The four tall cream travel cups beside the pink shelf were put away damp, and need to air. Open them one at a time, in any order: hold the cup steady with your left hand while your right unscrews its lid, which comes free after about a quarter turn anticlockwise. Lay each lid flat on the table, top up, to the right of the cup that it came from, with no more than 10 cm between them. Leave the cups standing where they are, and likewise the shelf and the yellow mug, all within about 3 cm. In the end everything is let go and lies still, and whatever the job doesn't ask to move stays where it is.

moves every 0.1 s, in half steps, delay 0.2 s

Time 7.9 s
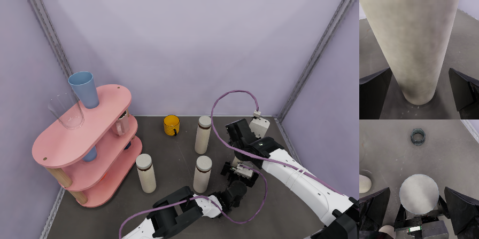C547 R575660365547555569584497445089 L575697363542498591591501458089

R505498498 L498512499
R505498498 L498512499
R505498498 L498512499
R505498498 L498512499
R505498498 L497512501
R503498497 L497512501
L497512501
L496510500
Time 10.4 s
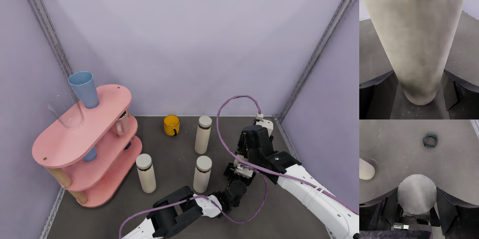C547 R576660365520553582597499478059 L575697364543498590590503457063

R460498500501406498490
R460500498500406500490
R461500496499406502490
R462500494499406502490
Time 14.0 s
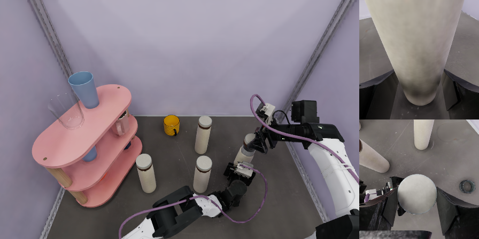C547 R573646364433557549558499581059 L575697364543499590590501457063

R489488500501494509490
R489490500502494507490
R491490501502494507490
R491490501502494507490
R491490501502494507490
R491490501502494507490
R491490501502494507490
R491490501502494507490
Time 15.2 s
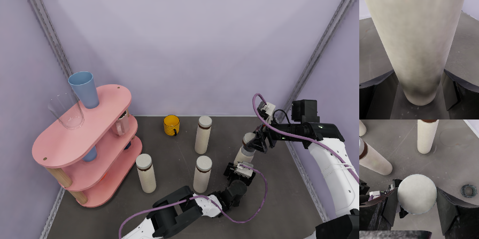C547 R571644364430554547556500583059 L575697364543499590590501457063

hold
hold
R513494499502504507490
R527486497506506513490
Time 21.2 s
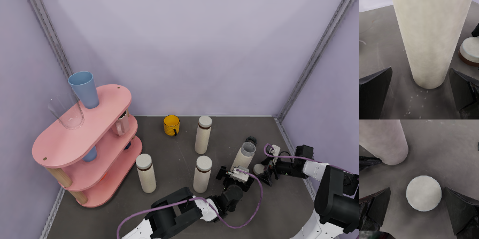C547 R599701362432554549557498582088 L568702356540503592591505460088

R464344454485540494500 L416462360489488483500
R452354450480556497500 L390470384488484481500
R449366449475570499500 L372480403488480481500
R452392458478580502500 L361484444490486486500
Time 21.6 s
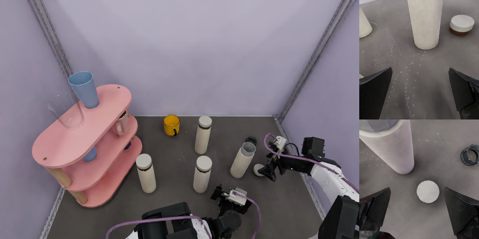C547 R592675357441556558566492574088 L556699332540507592592505460088

R458410469482588504500 L359488473492494488500
R467430481487588506500 L375484513496508492500
R473438492493586506500 L396480538500520494500
R476442502502582507500 L429484546501520496500
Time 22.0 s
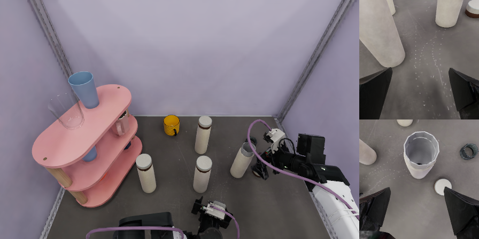C547 R579659348459560569584496554088 L533698324537511592593503463088

R476440508509578505500 L454488536503516499500
R465446519514572507500 L491488512503514497500
R459446529518568509500 L510490497503514499500
R446446535525568514500 L512494496503508499500
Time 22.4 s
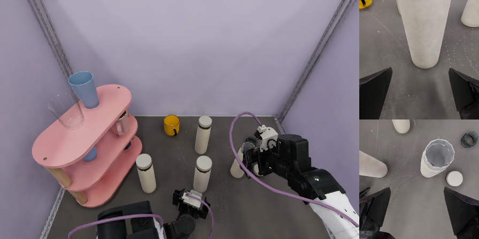C547 R568653345475560576595498532088 L520698332539511591592502460088

R435442542530568518500 L509498499502502501500
R416446541533568521500 L507498498
R405444543538568525500 L506500500
R398462539534562511500 L506500502
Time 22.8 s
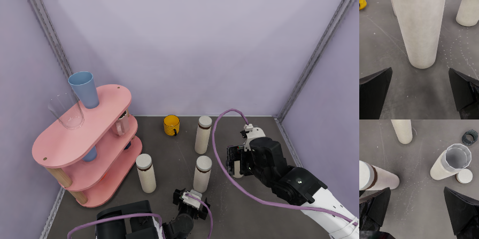C547 R553650345488555583599500514088 L522698331542511590591502458088

R396486532531556497500 L504500501
R417496527524542488500 L506498502
R443504521517530483500 L506500502
R487494518514524486500 L506500502
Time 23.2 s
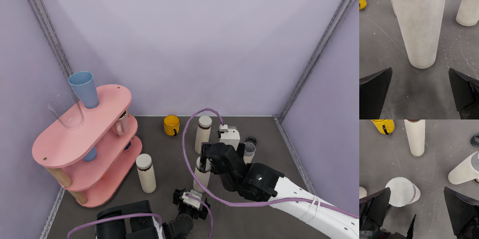C547 R532650346501547588600501499088 L522698331542511590591502458088

R509478521514520492500 L506498502
R517476517511516498500 L504500501
R513482516511512500500 L506500502
R513482516509510499500 L506498500
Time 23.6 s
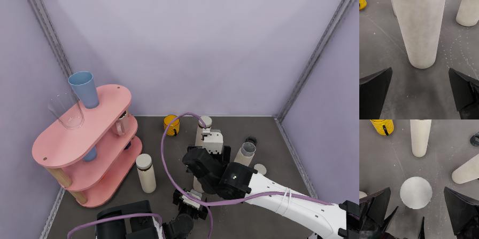C547 R528651347506546589600496495088 L522698331542511590591502458088

R511484515509510499500 L506500502
R511482515509510499500 L506500502
R510482514509510499500 L506500502
R510482514509510499500 L506500500
R510482514509510499500 L506498502
R510484514509510499500 L506498502
R510482514509510499500 L504500501
R510484514509510499500 L506500502
R510484514509510499500 L506500502
R508484514509510499500 L504500501
R508484514509508499500 L506500502
R508484514509508499500 L504500501
R508484512509508499500 L504500501
R508484514509508499500 L504500500
R508484514509508499500 L506500502
R508484514509508499500 L504500501
R508484514509508499500 L506500500
R508484512509508499500 L504500501
R507486511508508501500 L504500501
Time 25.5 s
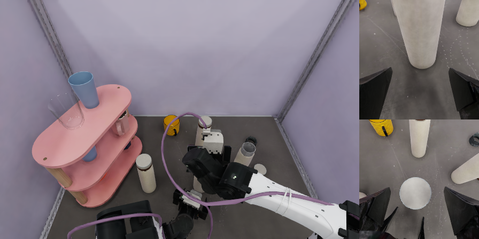C547 R529651347507545589600496494088 L522698331542511590591502458088

R505488510506506500500 L506500502
R503490510504504501500 L504500500
R502490507 L504500501
R502492507 L506500502
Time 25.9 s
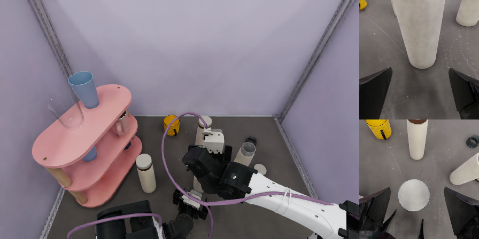C547 R529650347509543590600496492088 L522698331542511590591502458088

R502492507 L504500500
R500504506 L514506520503500499500
R498518506504506501500 L523512541505498498500
R498518506504506501500 L524512539
R499530504503506499500 L526512544505500498500
R497538501 L526506540506502496500
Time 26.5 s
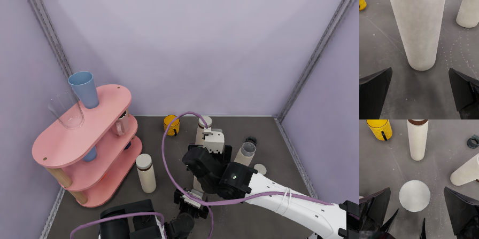C547 R529650348509542590600498491088 L523700334541510591591502459088

R497544501 L529504543508502495500
R497538501 L524506533506502496500
R497534503 L521506525505502498500
R495532502 L520502520505504498500
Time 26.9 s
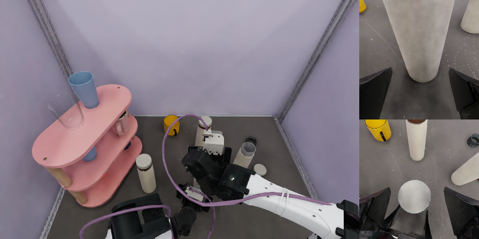C547 R529653348510542590599498490088 L525701340540508592592502460088

R496534500 L521502523505502498500
R496536500 L519504524
R496536500 L517506523
R496536500 L515506523
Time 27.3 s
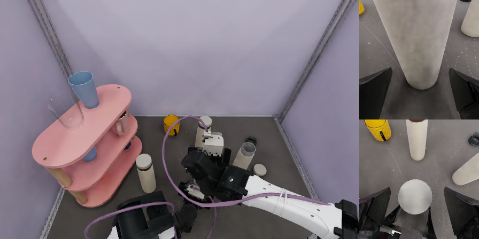C547 R529654348510541590599499490088 L527701342540506592592502460088

R496538499498504495500 L515508523503502499500
R496534499498504495500 L513510516
R496530499498504495500 L513508511
R497528497498502495500 L511504506
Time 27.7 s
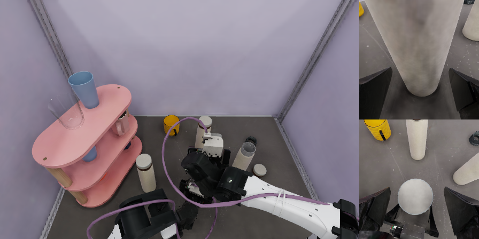C547 R529655348511541590599499489088 L528702345539505592592502461088

R499524497498502493500 L511500506
R499524497498500493500 L511500506
R499524497498500493500 L509502505
R499524497498500493500 L509502505
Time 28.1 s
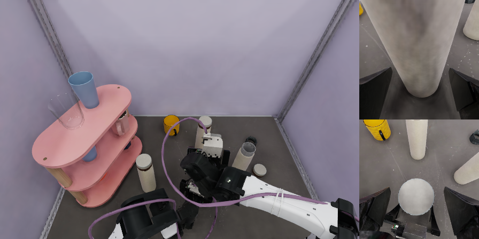C547 R528656348511541590599500488088 L528702345540505592592502460088

R499524497498500493500 L509502505
R499524497498500493500 L509502505
R499522497498500493500 L509502505
R499518497 L509502505
R499518497 L505502504
R499518497 L503502503
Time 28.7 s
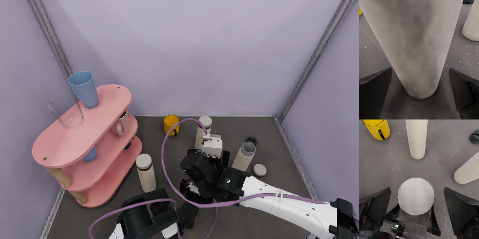C547 R529657348511541590599499488088 L529702345540505591592502460088

R498518499 L503502503
R498518499 L503502503
R498516499
R501512498
R501510498
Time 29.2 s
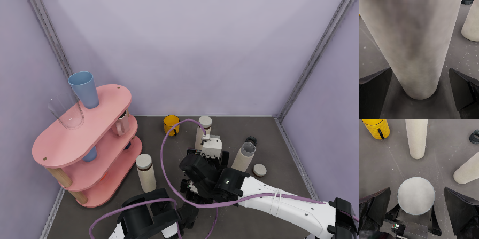C547 R528658348511541590599498488088 L529702345540505591591502460088

R501510498
R500510500
R500510500
R500510500
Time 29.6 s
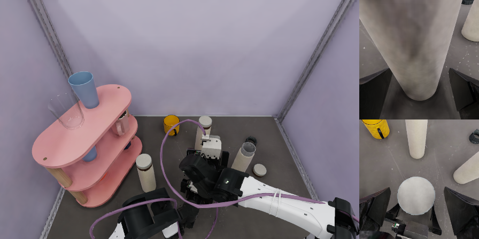C547 R528658348512541590599498488088 L529702346540505591591502459088

R500508500
R500508500
R500508500
R500508500
R500508500499500497460 L498500499500500500460
R500508500499500497460 L498500499500500500460
R500508500499500497467 L500500500500500500467
R500508500499500497487 L500500500501500498482
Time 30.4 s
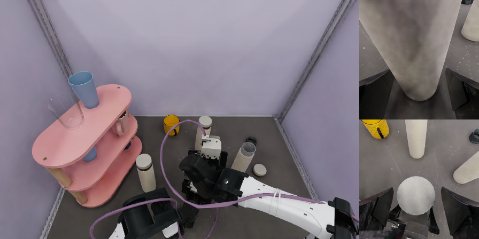C547 R528658348512541590599498488059 L529702346541505591591502459064

R500508500499500497487 L498500499501500498482
R500508500499500497487 L498500499501500498482
R494506500498486499490
R489504500499474502490
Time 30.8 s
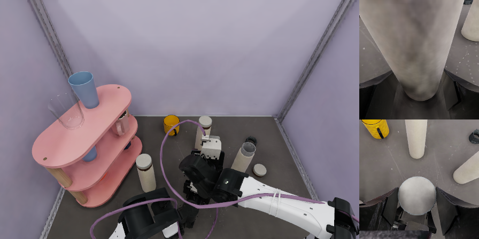C547 R528658348512541590599498488059 L529702346541504591591502459064

R483502500499452502490
R474500495497434501490
R472500494496420499490
R469502491495412496490
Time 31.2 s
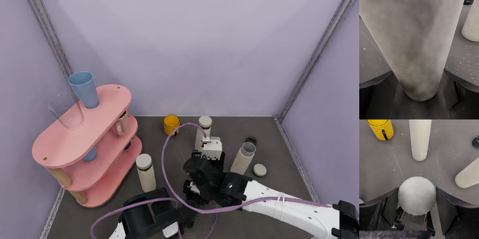C547 R528658348501538592600499499059 L529702346541504591591503459064

R467504485495408496490
R468504482498408495490
R469506475498406495490
R472506472500406496490
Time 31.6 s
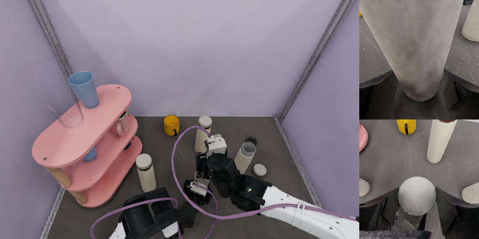C547 R528658349470539587595500533059 L529702346541504591591502459064

R473508470498406495490
R474508467498406495490
R477510466495406496490
R477512464495406496490
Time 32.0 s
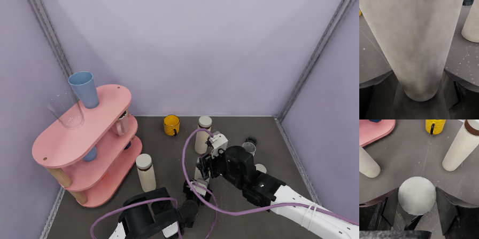C547 R526658348441540571577499564059 L529702346541504591591501459064

R480510463495408496490
R484510462494408498490
R489510460494412498490
R494510459494416500490
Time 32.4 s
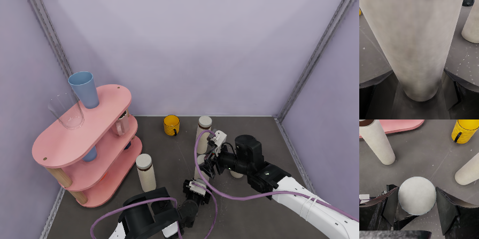C547 R525658348420540545549500587059 L529702346540504591591500460064

R497510463494430500490
R499510468494442500490
R502502473494462500490
R504494478494478500490
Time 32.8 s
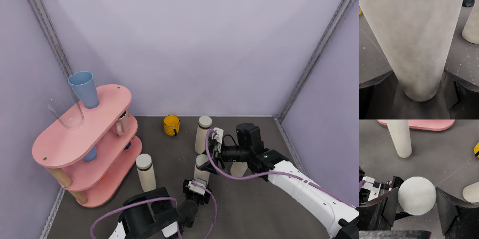C547 R525658347410540519520500598059 L529702346540503592592500460064

R506474479492488499490
R506452479492492499490
R505430481493492502490
R503410480494492504490
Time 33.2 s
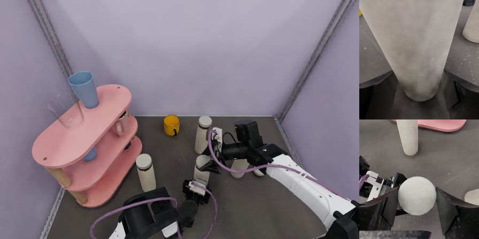C547 R525658346410543512514501599059 L529702346540503591591501460064

R502418484498492506490
R499430487500492506490
R499452487500492506490
R499464487500492506490
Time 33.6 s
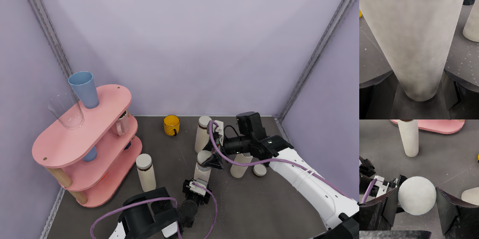C547 R525648346411543512514501599059 L529702346541504591591503459064

R498468489502494507490
R497466490506496507490
R496464492508496507490
R497464490507494509490
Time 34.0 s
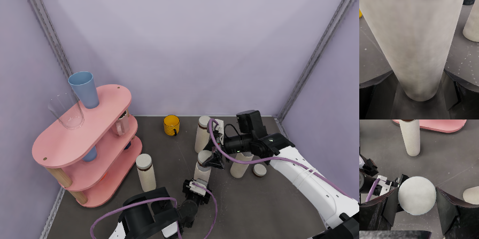C547 R526649346411545512515503599059 L529702346541504591591503459064

R497462490507494509490
R495462490507494511490
R496462488507492511490
R496462488507492511490
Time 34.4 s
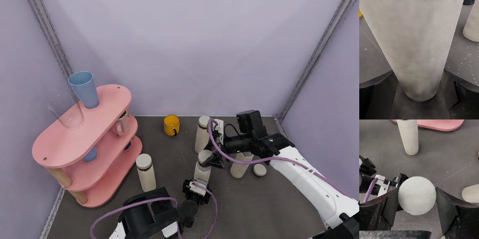C547 R526649346412546513516502599059 L529702346541504591591502459064

R496462488507492511490
R494462487507492511490
R494462487507492511490
R496462488507492511490
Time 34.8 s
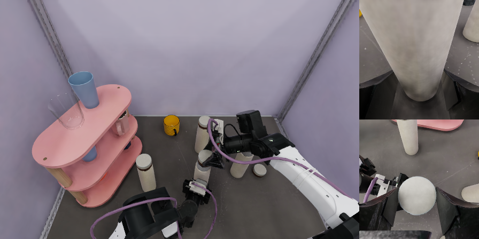C547 R526649346412546513516502599059 L529702346540504591591502460064

R496460488507492511490
R496462488507492511490
R494462487507492511490
R494462487507492511490
R494462487507492511490
R496460488507492511490
R496462488507492511490
R496462488507492511490
R494462487507492511490
R494462487507492511490
R494462487507492511490
R494462487507492511490
R494462487507492511490
R494462487507492511490
R495466490505494508490
R496474494506496507490
R498482499
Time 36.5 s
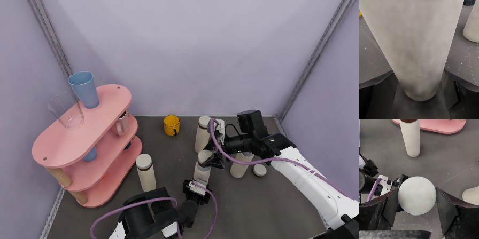C547 R526646345410543511513502599059 L529702346540504591592502460064

R497486501
R497486501
R497486501
R513480500504506506490
R527472502506512513490
R565468503509530521490
R597472504509546527490
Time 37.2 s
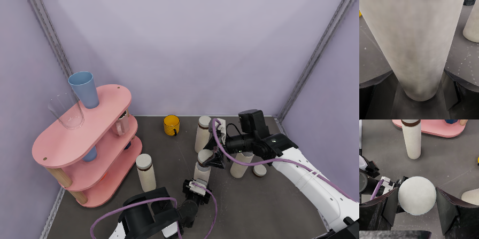C547 R526644345410541513514500599059 L529702346540504591592502460064

R619514508509564522490
R627546515508572518490
R602600519503568510490
R580636526499562504490
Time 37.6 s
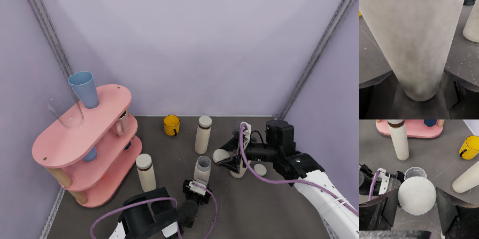C547 R543644342412530538539497592059 L529702346540504591592502460064

R550658525496552499490
R535664522498544495490
R528660521499540491490
R526654522502538490490
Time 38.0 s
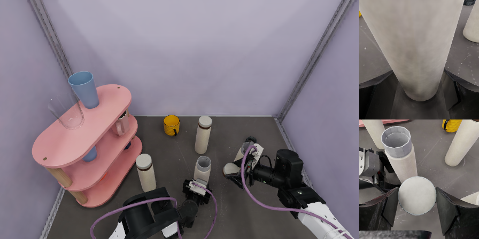C547 R553670340424533556560501580059 L529702346540504591592502460063

R524634522501534492490
R523618519500530494490
R516582519504524495490
R512558519508520496490
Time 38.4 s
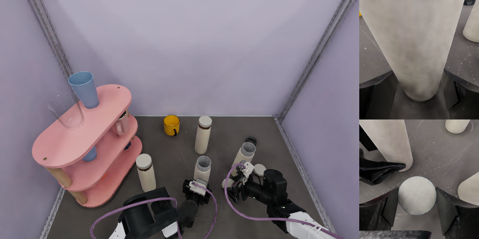C547 R555695338433542562569502573059 L529702346540504591592502460063

R508540518507516498490
R508536514505512498490
R507530509504510500490
R506528507503510499490
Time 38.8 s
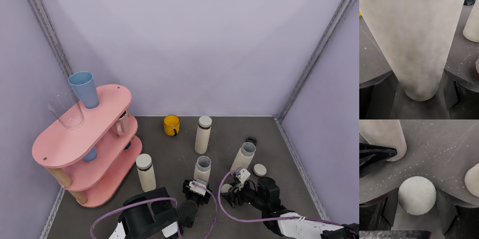C547 R556704339437543565572501569059 L529702346540504591592502460063

R506526502501508498490
R506522500499508497490
R508518501499508497490
R510518497497508497490
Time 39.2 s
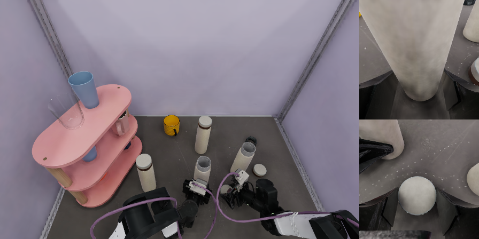C547 R556706340437542566572500569059 L529702346540504591592502460063

R506512500496506499530 L500500500500500500526
R504506501498504499530 L500500500499500502526
R504506501498502499526 L500498500500500500524
R504508501 L502486501502500494500
